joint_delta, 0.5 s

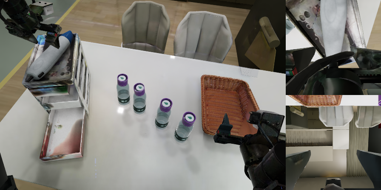R joints -13 5 -4 -4 -2 0, 240 -291 269, 96 -14 -25, 15 99 1, 84. L joints 8 127 124 -71 7 24, 485 320 312, 25 -7 -97, 25 97 0, 82. Camera -2 -8 693, 60 -1 -80, 2 -100 3

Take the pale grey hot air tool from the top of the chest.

L497503392626502493497
